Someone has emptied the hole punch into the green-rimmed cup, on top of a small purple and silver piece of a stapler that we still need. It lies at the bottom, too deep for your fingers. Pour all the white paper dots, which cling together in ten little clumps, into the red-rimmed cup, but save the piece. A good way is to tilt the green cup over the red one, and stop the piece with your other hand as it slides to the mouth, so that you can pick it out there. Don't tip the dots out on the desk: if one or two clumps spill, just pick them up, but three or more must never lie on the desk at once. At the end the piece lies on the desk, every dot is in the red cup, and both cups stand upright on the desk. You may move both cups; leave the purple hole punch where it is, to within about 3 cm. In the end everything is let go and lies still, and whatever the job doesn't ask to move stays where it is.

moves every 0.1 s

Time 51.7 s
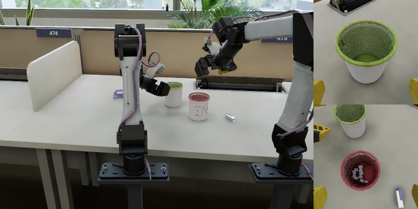C523 R550583517472575560590500543093 L505608547569548553562498421094

L494458480489490512500
L497466482490491510500
L498462482490490510500
L500465481489490509500
L500467480488489509500
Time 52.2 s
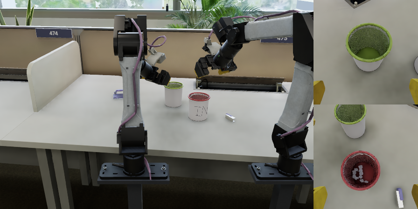C523 R550583517472575560590500543093 L502597543555562556572499430094

L500467482490490508500
L500470483491491507500
L500475484492493506500
L500478485493494505500
L501479486495495504500
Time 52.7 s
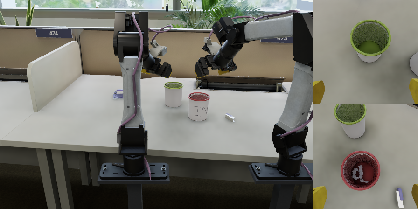C523 R550583517472575560590500543093 L501590540544572554579499438094

L502478487497496503500
L503476488498497502500
L503474489499498502500
L503473490500498502500
L504476491
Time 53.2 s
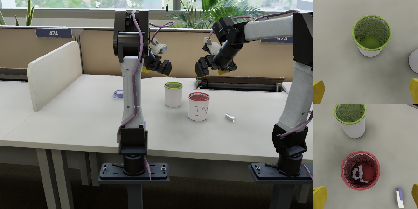C523 R550583517472575560590500543093 L500588538539575553582499442094

L505479491
L505480493
L505481494
L506480494
L506480495
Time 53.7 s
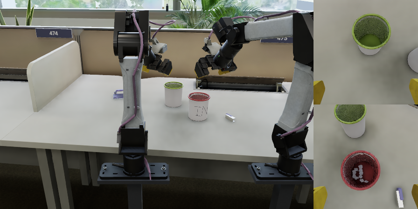C523 R550583517472575559590500543093 L501587537538576553582499443094

L505482496
L503488497
L501497498
L501504499
L501504499
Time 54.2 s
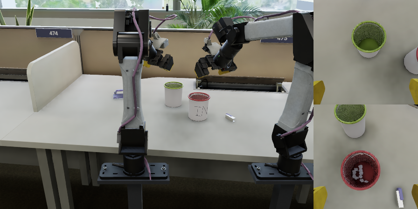C523 R550583517472575559590500543093 L502582536538574555582500442094

L500504500
L500503501
L500503501
L500503501
L500503501
L500503501
L500503501
L500503500
L500503501
L500503500
L500503501
L500502500
L500502500
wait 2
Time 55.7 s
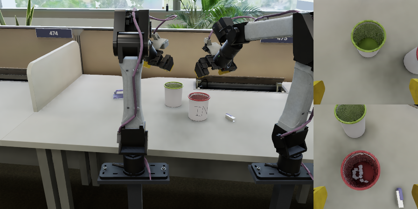C523 R550583517472575559590500543093 L502582536538575554582500442094

hold
hold
hold
hold
hold
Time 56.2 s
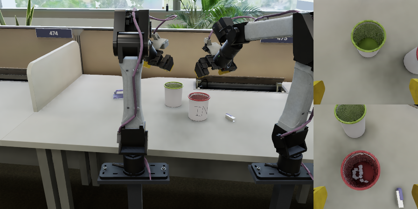C523 R550583517472575559590500543093 L502582536538575554582500442094

done
